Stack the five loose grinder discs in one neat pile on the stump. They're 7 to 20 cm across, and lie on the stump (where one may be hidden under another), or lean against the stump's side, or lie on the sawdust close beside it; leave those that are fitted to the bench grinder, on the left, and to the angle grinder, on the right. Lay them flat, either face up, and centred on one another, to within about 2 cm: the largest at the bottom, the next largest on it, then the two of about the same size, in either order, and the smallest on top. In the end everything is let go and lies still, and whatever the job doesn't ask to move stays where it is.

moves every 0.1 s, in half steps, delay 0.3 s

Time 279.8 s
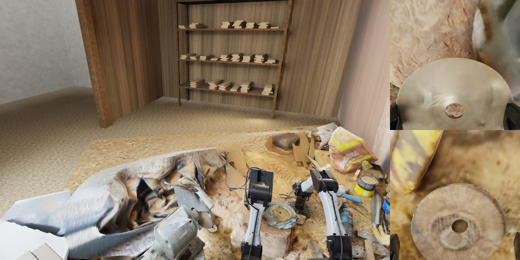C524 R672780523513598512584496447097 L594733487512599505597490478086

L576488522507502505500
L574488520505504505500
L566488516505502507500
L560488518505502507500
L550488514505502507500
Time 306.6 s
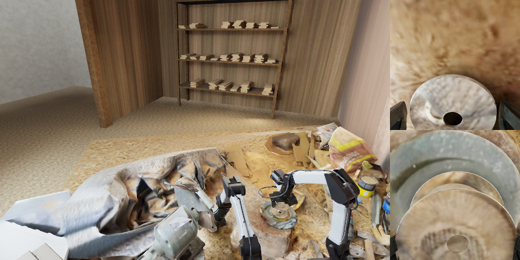C524 R624728494507596527600491504091 L530797514462592507589534531079

R506550489492500497490 L498506500501500494493
R506548489492500497490 L498488500501500494494
R508546487492500497490 L498468500501500494494
R508548485493500495490 L498446498501502494504
R508548485491500494490 L500422502501504492500
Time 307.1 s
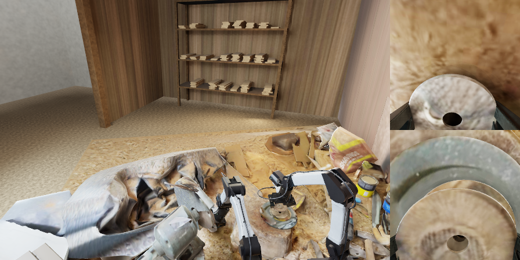C524 R624732495506596529600492504091 L530797513462592507589534531066

R508544485491500494490 L496394512502508490500
R508538485490500496490 L494374525506512489500
R509532483492500497490 L492372527508514489500
R509530483492500497514 L499376518504516488500
R511530483490500496508 L505384507500518488500
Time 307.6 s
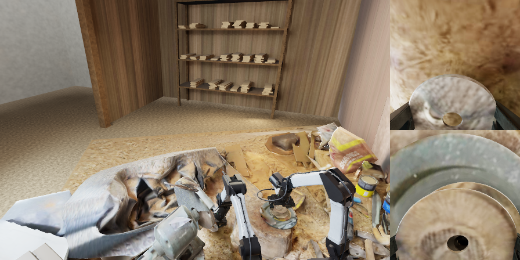C524 R623735495507596529600492504091 L531789511466594506591532527066

R509528483490500496507 L510386500498518488500
R509528483490500496500 L517386497498518488500
R511528483490500496500 L523384496500518486500
R509528483490500496500 L529384494500518486500
R509502483490500496500 L548374491498520486500
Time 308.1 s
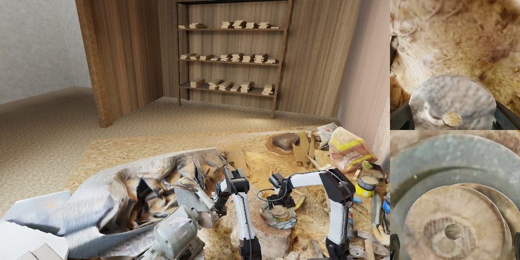C524 R623735495507595529600492504097 L532770513471595510595527517066

R509474483490500496500 L565364488499522484500
R519444483490502496500 L585360487499524484500
R529422482492504497500 L599356489502524484500
R558430477492514497500 L597376489502522484500
R582452468488524496500 L590398484502518484500
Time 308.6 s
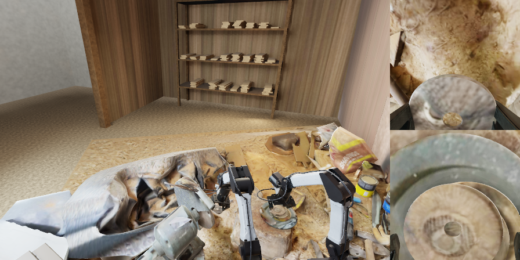C524 R623732496507596528600492504097 L540751510479597509598521505066

R599472465487530494500 L582416482500514486500
R572490467485522494500 L555434486502508488500
R569490470488522496500 L558438491504506488500
R575488473488524496500 L562440493508504489500
R587480473490528498500 L574436493508504489500
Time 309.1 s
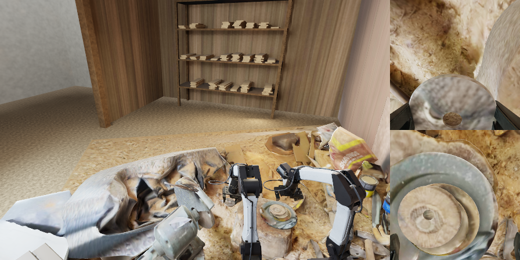C524 R635719495510595529599492491097 L557738507486599508598515490066

R572484477492524499500 L565438500510504489500
R570482477492522499500 L565444498510502489500
R572480477492524499500 L565450496510500489500
R585476475492528499500 L576452492510502489500
R568482476492522499500 L566454494510502489500
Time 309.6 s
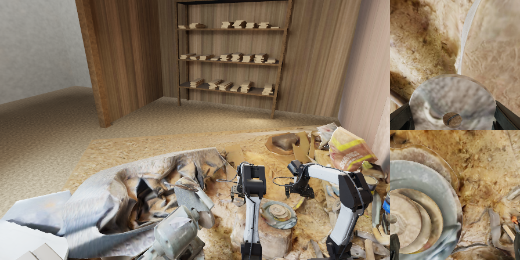C524 R648714493515596525597491476097 L569735504489599507598512484066

R567482476492522501500 L566456494508502489500
R569482474492522501500 L566460492508500489500
R581478474492526501500 L575460489506500489500
R563482475492520501500 L564460494508500487500
R552486476492516501500 L570460495508500487500
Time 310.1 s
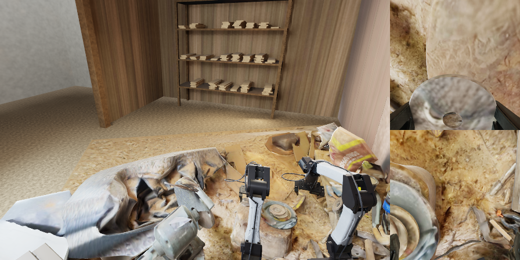C524 R662709492519596523591491460097 L581734501491599507597510480066

R548488475491514503500 L576462494506500487500
R550488476491516503500 L582462493506502487500
R538494480491512503500 L595466491506504487500
R515502482491504503500 L595472487502504486500
R501510484490498502500 L585478487500502488500
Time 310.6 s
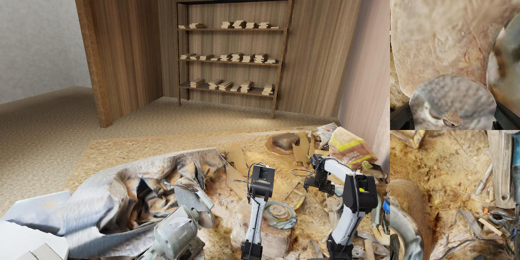C524 R675704491523595520584491446097 L595732498495599508597507475066

R498512486490498502500 L585482487500502488500
R498512486491498503500 L579484486500500490500
R498512488491498503500 L573482487500500490500
R498512488491498503500 L562480492500500490500
R498512488491498503500 L539480496500498490500
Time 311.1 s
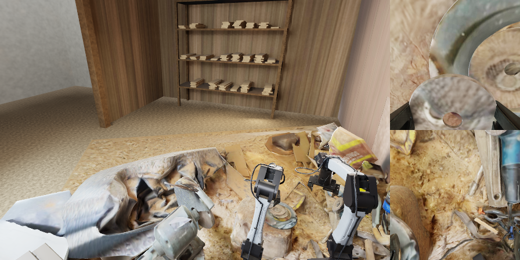C524 R677703490523595519582491443097 L611731495499600509595504469066

R498512488491498503500 L533480497499496492500
R498512488491498503500 L531482497499496492500
R500512490491498503500 L537482496499498492500
R499510492493498503500 L535482495499500492500
R499510496 L531480497499500492500
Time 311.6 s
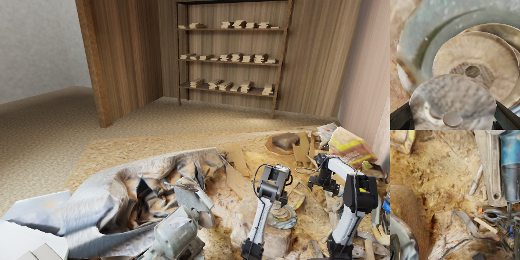C524 R677703490523596518582491444097 L619731494501600509594502467066

R496508497 L529480498499498492500
R496508499 L529480498499498492500
R498508500 L529482496499498492500
R498508500 L523482497499498494500
R498508500 L516480499499498494500
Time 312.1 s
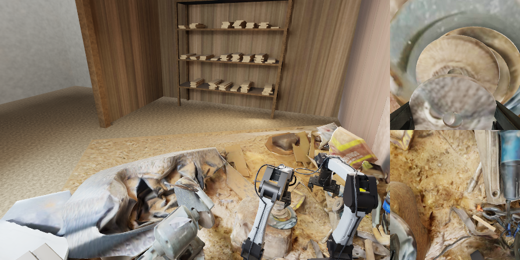C524 R677703489523596517583490444097 L624731493502600509594501466066

R498508500 L512480502499498494500
R498508500 L510480502499498494500
R498508500 L510480502499498494500
R498508500 L510480502501498494500
R498508500 L510482502501498494500
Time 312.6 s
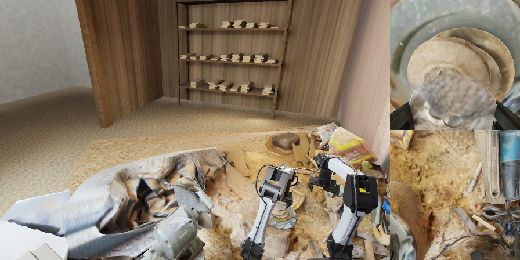C524 R677703489523596517583490445097 L625731492502600508594501465066

R498508500 L510482502501498494500
R498508500 L510482502501498494500
R500504500 L510482502501498494500
L510480502501498494500
L510482502501498494500
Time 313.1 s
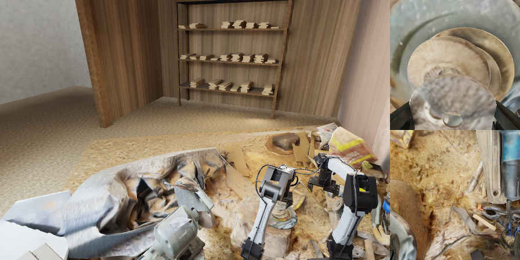C524 R676704489522596516583491445097 L625731492502600508594501465066

L508484501501498494500
L506486501
L506486501
L506486501
L504486501
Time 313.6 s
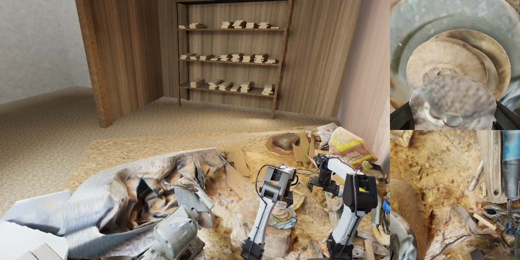C524 R676704489521596516583490445097 L626731492504600508594499466066

L504486501
L504486501
L504486501
L504486501
L504486501
L504488503
L502490502
L502490502
L500492502
L500492502
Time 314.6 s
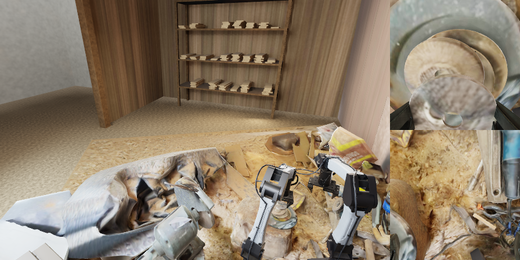C524 R676704489521596516583490445097 L626730492505600508594498466066

L500492502
L500492502
L499502506502516500500
L499510508504532501500
L498520512504548501500
L496530514504556501500
L494538511504554503500
L490544511502550502500
L490544511500536502500
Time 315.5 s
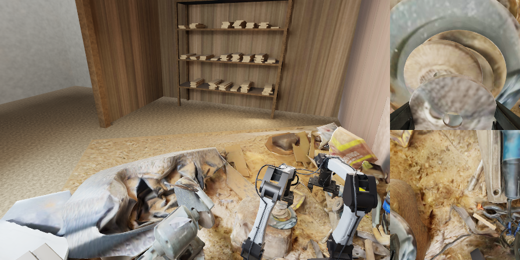C524 R676704489522596516583490445098 L627730493506599508587499451066

L491546509500522502500
L491548505497512504500
L490550500497508504500
L490548502497506504500
L490548500
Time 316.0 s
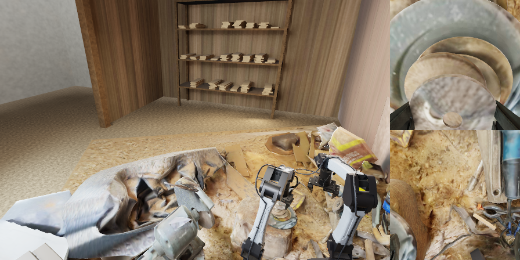C524 R676704489522596516583490445098 L626734493507599509576500435066

L491540503
L490534500
L490530500498502502533
L490528500498502502533
L488526498497502504520
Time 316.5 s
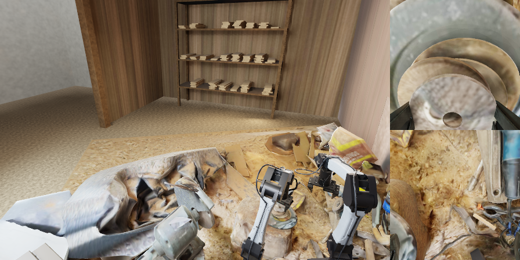C524 R676704489522596516583490445098 L627737494507599509575501434066

L488526498
L488526498
L488526498
L488526498
L488526498
L488512498
L488498496
L486488498488502498500
L486482502481502493500
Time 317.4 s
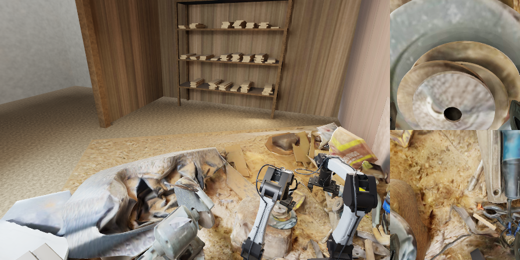C524 R676704489522596516583490445098 L627738494507599509575501434098

L483482507472502485500
L481490503466504483500
L487500492470506487500
L495502481477506492500
L503500478486506496500
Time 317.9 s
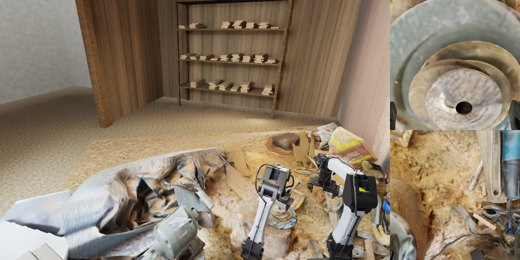C524 R676704489522596516583490445098 L624735497513599501575491434098

L504498485492504497500
L506498491494504497500
L503498492496504497500
L503498492
L503498492
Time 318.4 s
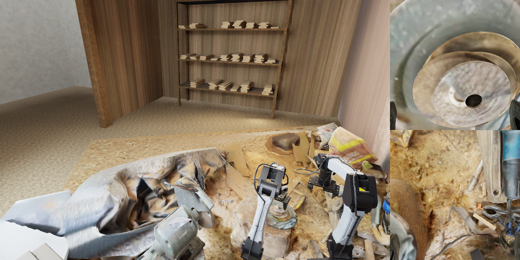C524 R676704489522596516583490445098 L623736496515599493574484435098

L503498492
L503498492
L503498494
L501498494
hold
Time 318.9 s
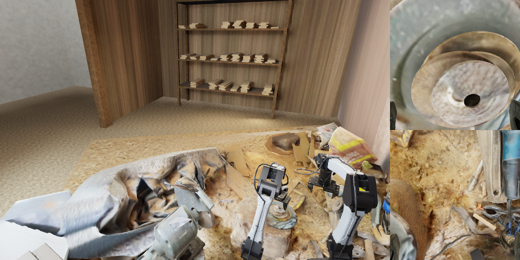C524 R676704489522596516583490445098 L623735496516598493573484434098

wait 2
L505504497496500499500
L507510495496500497500
L507508497
L507514497
L504520499
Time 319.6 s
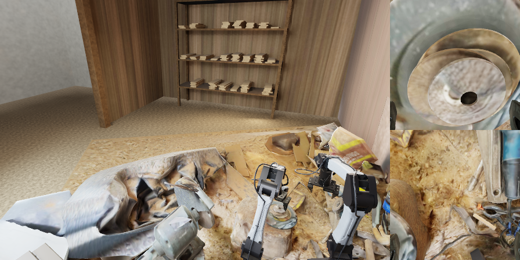C524 R676704489522596516583490445098 L623735495516598491573482434098

L504524499
L503528496
L503526496
L502520498
L504516499
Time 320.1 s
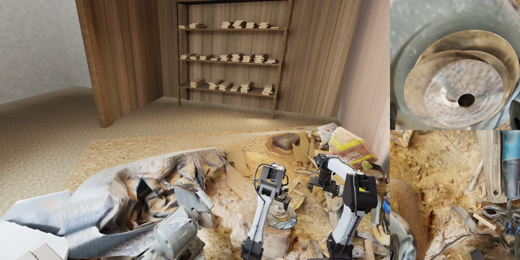C524 R676704489522596516583490445098 L623736494517598491573481434098

L502514498
L502514498
L502514498
L503514496
L503514496
L503514496
L502514498
L503514496
L503512496
L503512496
L502510498
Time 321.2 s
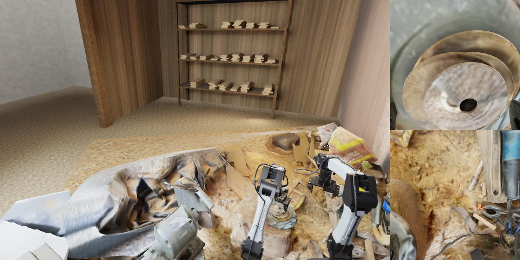C524 R676704489522596516583490445098 L624738495517598491573481434098

L502510498
L503510496
L503510496
L503510496
L503510496
L503510496
L503508496
L502508498
L502508498
L500508498
L500506498
L502504498
L502504498
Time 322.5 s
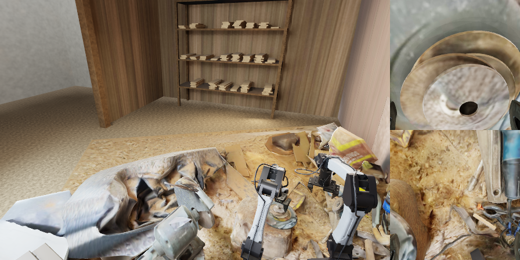C524 R676704489522596516583490445098 L624738494517598491573481434098

L502506498498500500500
L502508498
L503508496496500497500
L503508496
L505506495
L505504495496500497500
L505504493495498495500
L507502491495498495500
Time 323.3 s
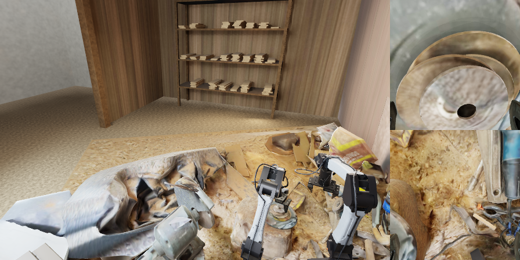C524 R676704489522596516583490445098 L624739494518598489572479434098

L506502491495500495500
L508502489493500495500
L508502489493500495500
L506502489495500495500
L506502491494500497500
